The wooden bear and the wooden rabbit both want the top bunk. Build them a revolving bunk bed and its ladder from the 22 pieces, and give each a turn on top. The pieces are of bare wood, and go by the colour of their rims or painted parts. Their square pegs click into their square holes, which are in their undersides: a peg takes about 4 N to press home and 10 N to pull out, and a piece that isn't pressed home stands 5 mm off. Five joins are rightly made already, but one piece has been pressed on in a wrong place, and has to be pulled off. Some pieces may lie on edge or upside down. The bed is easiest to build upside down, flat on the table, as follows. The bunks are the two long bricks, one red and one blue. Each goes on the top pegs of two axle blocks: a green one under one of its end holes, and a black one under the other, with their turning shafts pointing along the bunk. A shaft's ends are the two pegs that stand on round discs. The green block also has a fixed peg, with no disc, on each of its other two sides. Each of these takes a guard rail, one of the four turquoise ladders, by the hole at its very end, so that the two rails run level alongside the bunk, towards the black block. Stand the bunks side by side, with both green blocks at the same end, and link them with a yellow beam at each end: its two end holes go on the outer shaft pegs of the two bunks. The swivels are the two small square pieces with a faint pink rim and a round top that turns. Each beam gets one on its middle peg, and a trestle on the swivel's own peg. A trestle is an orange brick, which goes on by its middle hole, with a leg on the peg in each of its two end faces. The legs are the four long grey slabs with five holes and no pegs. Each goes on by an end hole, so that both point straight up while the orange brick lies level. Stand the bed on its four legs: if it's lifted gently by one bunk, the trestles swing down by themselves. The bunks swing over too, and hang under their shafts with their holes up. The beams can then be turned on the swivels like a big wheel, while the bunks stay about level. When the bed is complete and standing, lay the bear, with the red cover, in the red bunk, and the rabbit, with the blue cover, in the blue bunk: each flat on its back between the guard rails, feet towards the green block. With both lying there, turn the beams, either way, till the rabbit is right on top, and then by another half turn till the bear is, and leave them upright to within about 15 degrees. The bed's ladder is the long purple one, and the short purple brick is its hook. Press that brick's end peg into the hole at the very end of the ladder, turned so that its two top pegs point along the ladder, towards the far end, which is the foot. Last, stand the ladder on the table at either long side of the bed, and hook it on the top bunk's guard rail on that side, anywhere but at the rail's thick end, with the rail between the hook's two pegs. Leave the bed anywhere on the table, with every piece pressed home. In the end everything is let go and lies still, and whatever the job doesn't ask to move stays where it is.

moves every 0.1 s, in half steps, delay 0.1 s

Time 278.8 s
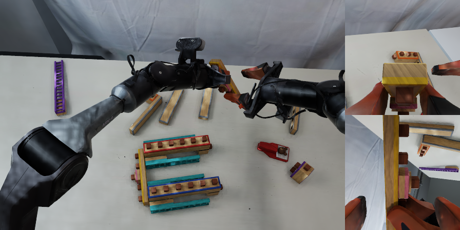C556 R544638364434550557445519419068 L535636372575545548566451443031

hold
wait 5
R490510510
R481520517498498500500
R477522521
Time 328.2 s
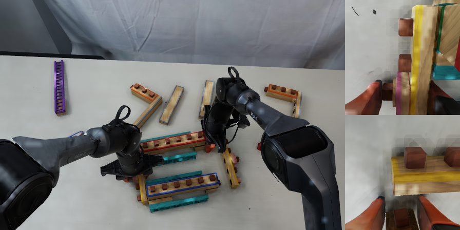C556 R529689348484597484517487402029 L476688321502600499598498519042

R502486504
R504476504506500502500
R504464506510500504500
R506454504516500503500
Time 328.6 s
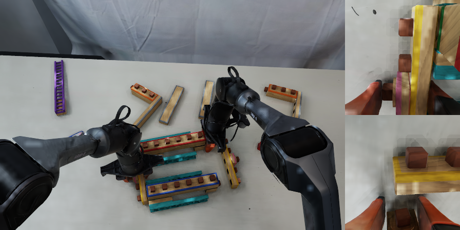C556 R529688348485598484517487402029 L476688321502600499598498519042

R506448508520500505500
R506450510522500505500
R508452510524500505500
R508464508518500503500
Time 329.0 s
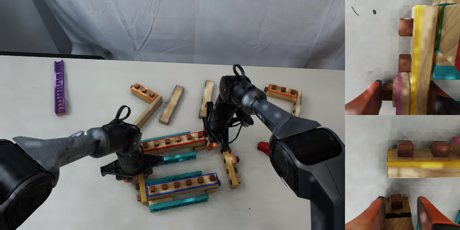C556 R530682347483598491517493402029 L476688321502600499598498519042

R506476510512500503500
R504484510508500502500
R504486508506500502500
R504486508506500502500
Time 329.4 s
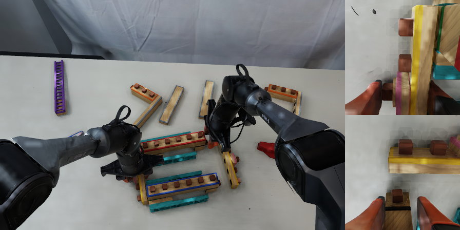C556 R530680347483598494516497401029 L476688321502600499598498519042

R502486508506500502500
R502488506506500502500
R502492504
R502496502
